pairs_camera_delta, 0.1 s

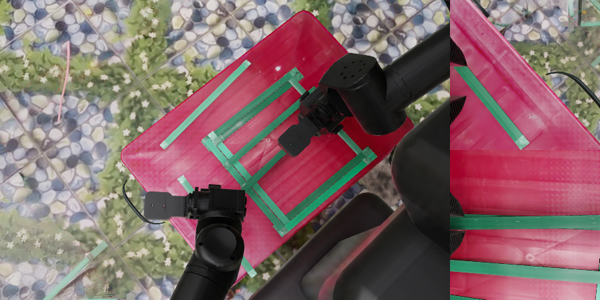R 187 -56 1236, -6 18 98, -70 -71 9, 14. L -29 139 1171, -6 20 98, 6 -98 20, 31. Camera 1230, 0 -23 -97

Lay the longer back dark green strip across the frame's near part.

R: position x=+26 y=+26 z=+1 rotation rx=+0.0 ry=+0.5 rz=+2.0 grip=-7 | L: position x=-1 y=+0 z=+0 rotation rx=+0.1 ry=-0.1 rz=+0.0 grip=+1
